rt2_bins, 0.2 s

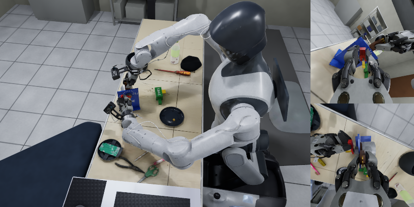R 581 -64 189, 38 11 -92, 38 -93 5, 15. L 594 -7 148, 41 -91 3, -55 -23 80, 17. Camera 291 835 1122, 9 -64 -76, -99 -15 1

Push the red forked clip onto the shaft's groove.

0 128 128 128 128 128 128 255 127 127 125 122 140 128 255
